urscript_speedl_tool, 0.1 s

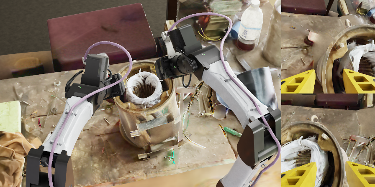R 78 954 967, -33 71 62, 91 7 40, 37. L -90 998 936, 23 62 75, 93 -36 1, 37. Camera 1261, 0 74 67, 100 0 0

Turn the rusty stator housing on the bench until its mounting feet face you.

speedl(in_tool([0.004, 0.000, -0.002, 0.00, 0.00, 0.00]), a=5) # right
rq_move(154) # right
speedl(in_tool([0.021, 0.001, -0.004, 0.00, 0.06, -0.03]), a=5) # left
rq_move(154) # left
